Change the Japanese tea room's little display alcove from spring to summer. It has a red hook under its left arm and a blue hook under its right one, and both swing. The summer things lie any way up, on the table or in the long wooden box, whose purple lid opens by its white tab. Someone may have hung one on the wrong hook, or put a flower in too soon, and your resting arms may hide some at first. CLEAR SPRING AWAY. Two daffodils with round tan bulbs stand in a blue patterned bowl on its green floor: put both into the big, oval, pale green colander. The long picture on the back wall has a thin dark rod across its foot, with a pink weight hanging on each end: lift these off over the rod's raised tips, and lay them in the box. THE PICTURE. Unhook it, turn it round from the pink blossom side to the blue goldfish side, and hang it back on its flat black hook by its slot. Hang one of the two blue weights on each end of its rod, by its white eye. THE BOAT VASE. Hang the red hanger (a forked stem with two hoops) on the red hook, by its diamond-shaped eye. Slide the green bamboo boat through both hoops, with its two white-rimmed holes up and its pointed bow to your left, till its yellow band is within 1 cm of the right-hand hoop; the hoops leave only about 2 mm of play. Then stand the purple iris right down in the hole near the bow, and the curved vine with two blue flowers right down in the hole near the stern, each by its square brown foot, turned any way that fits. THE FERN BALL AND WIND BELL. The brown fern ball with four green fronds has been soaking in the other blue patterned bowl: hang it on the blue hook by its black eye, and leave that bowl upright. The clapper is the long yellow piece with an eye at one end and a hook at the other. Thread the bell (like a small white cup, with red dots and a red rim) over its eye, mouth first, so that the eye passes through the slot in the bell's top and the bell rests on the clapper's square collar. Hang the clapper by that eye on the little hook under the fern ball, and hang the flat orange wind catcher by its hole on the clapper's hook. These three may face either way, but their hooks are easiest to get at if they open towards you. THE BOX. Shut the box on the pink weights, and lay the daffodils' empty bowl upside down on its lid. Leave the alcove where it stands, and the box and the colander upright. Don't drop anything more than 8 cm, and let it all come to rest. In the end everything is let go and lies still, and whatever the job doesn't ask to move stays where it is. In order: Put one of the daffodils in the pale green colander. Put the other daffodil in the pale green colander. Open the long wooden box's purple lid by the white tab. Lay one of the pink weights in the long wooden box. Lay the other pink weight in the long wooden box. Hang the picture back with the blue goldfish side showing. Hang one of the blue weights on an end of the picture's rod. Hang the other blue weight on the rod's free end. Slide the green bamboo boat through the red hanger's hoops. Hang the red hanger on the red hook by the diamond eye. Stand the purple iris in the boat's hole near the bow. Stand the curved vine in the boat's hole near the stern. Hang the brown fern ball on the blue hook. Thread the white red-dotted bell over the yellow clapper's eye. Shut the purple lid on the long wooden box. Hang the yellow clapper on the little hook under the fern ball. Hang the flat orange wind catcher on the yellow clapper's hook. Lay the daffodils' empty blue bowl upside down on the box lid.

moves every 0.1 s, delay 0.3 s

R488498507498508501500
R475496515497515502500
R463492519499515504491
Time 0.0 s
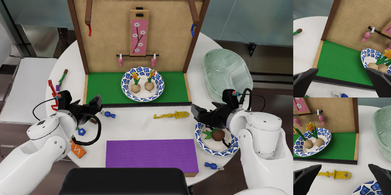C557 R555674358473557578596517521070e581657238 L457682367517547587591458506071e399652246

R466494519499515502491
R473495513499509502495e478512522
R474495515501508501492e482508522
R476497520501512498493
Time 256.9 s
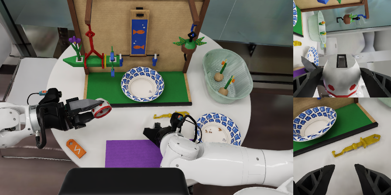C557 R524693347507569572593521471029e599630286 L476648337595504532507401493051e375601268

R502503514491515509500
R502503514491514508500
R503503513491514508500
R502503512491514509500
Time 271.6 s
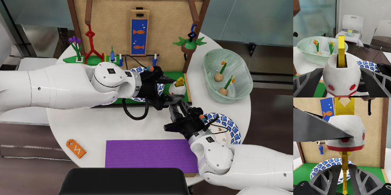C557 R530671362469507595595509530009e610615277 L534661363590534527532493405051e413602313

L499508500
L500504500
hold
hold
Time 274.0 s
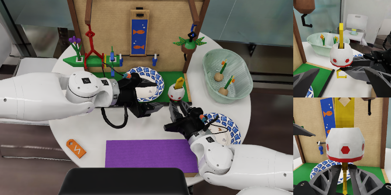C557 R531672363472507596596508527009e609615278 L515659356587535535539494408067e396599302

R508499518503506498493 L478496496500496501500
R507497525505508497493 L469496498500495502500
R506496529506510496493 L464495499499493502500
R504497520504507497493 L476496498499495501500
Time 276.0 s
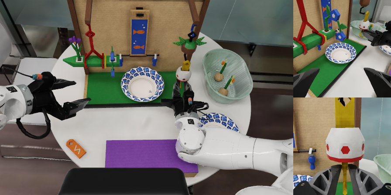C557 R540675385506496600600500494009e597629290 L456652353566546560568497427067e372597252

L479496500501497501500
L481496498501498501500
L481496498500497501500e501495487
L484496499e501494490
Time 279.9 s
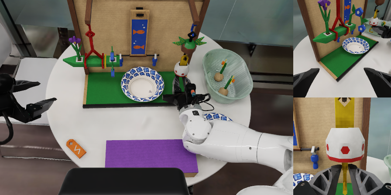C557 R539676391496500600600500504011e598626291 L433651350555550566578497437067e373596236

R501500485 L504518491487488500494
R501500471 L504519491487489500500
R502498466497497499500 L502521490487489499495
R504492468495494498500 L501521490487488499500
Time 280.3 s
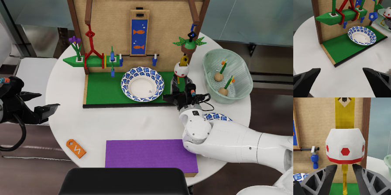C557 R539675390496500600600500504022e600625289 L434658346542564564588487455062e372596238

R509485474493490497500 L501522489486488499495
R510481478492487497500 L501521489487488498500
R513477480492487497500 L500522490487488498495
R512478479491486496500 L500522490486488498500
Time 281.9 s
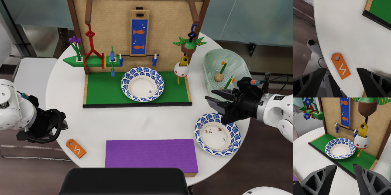C557 R554649353440547565573500568022e615591243 L436688334521596520588472540045e374598266

L504514497485489500500e509512521
L501509500491493501500e505511512
L503507501493494501500
L504507500491493501500
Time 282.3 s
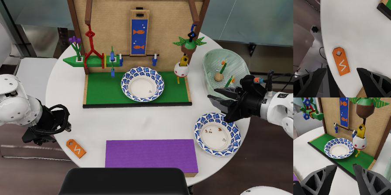C557 R554649352440547565573500568022e615589243 L438693331521598503580481558045e376599274

L504507499491493501500
L501505500495496501500
L503504500496496500500
L503504500494495501500
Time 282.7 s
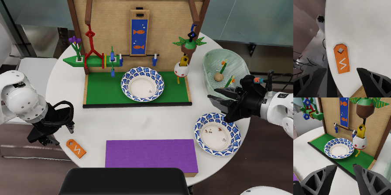C557 R554649352440547565573500568022e615589243 L439695331520598493574489567045e379603278

L505505500493494500500
L506505501493494500500
L503504501496496500500
L502501501
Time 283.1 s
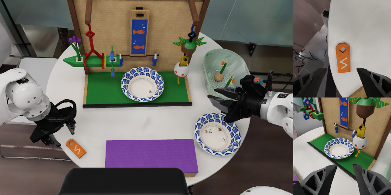C557 R554649352440547565573500568022e615589243 L441697331520597487570495572045e381610280

hold
hold
hold
hold
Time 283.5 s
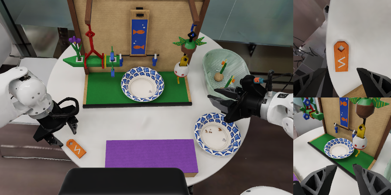C557 R554649352440547565573500568022e615589243 L442697332521597484567497574045e382615280

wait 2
L503511498
L505519497499500500500
L505521494
L503515497
L502512497e504511499
L502511498e504512498
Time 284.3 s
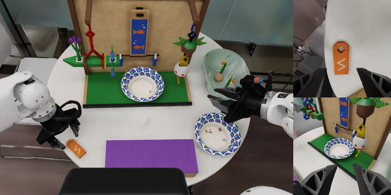C557 R554649352440547565573500568022e615589243 L443703331521596484567498574045e383617281

L503509498
L502507500
L501507500
L501507499
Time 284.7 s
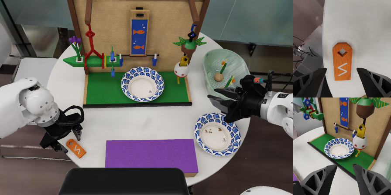C557 R554649352440547565573500568022e615589243 L444707329521596483567499574045e384620281

L501508498
L501506498
L500503499e502507498
Le502506498
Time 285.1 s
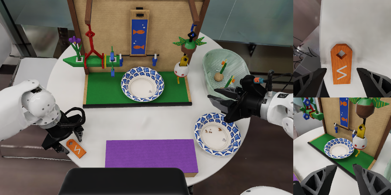C557 R554649352440547565573500568022e615589243 L445710329521596484567498574045e385622280

L501500501500499500460
L500500501500500500460
L500500500500500500470
L500500500500500500471
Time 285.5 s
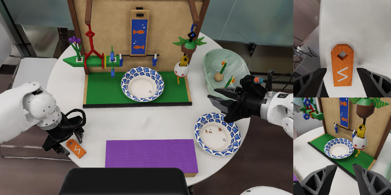C557 R554649352440547565573500568022e615589243 L445711329521596483567499575031e385623280

L500500500500500500470
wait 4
L502486502501501501490
L503471503
L515475515508504502490
L523487523514507505490
L521494513509506503490
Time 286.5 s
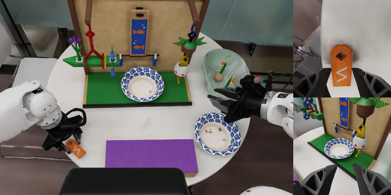C557 R554649352440547565573500568022e615589243 L445705329520597483567499574031e386623281

L520494512509507502490
L524494518513508504490
L522494512509506502490
L521495510509506503490
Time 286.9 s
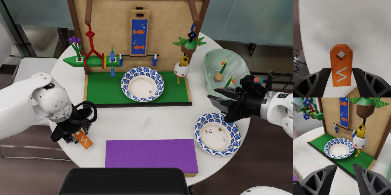C557 R554649352440547565573500568022e615589243 L452702337512599497573493567031e388623285

L525494517514507505490
L522494509509506502490
L521495508509506502490e509495513
L526495515513507504490e514495518
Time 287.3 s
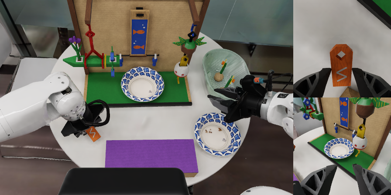C557 R554649352440547565573500568022e615589243 L462699344507599514580486558031e392624289

L522496509509506503490
L521496508509506503490
L527494514513508504490
L522496507509506502490
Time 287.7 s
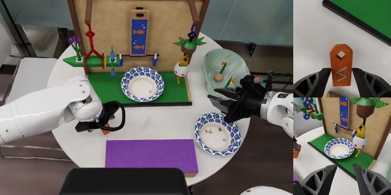C557 R554649352440547565573500568022e615589243 L471697348504596527585482549031e397624295

L520497507509505503490e513495513
L528495512513507504490e520494518
L523496508509506503490
L520498507509505503490
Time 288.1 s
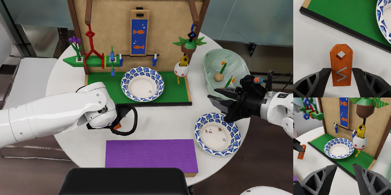C557 R554649352440547565573500568022e615589243 L479695353502591541590480540031e403624300

L527496513513507504490
L522498506509506503490
L520498508509505503490
L527497513513506504490e526495514
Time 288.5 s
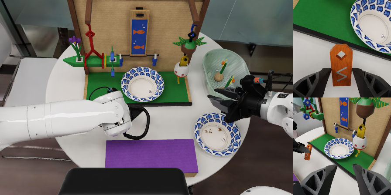C557 R554649352440547565573500568022e615589243 L491693358503583556594479526031e410623305

L523498508509505503490e521493512
L521499509510505503490
L527497513514506504490
L523499507509506503490
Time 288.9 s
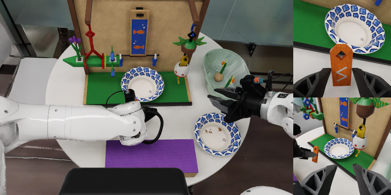C557 R554649352440547565573500568022e615589243 L500692361504575567597480517031e420624310

L521500509509505503490
L528498515513506504490
L524499509509505503490
L521500510509505503490
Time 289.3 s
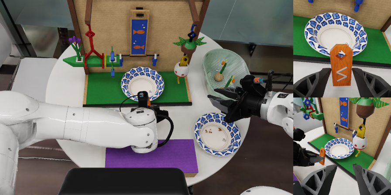C557 R554649352440547565573500568022e615589243 L509691366506563578598483506031e429624313

L527500515513506504490
L523501510510505504490
L522502512510504504490
L525501516511505504490
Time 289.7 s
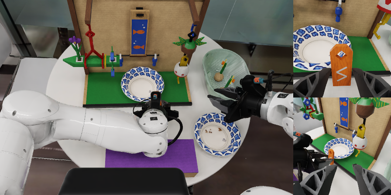C557 R554649352440547565573500568022e615589243 L521690371510549586599488495031e439625313

L523502513510505503490
L516502512508504503490
L514503510506503503490
L511501509505502502490
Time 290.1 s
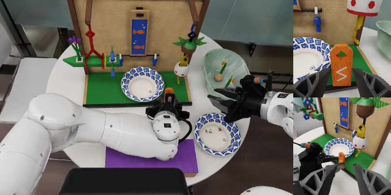C557 R554649352440547565573500568022e615589243 L531690377514537592599494487031e449627313

L509501507504502502490
L507501506504502501490
L506501504503502501490
L505501504503501501490
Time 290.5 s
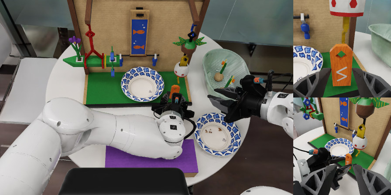C557 R554649352440547565573500568022e615589243 L536691380517531594599498483031e455628311

L507500504503501501490
L507501504502502501490
L504501503
hold
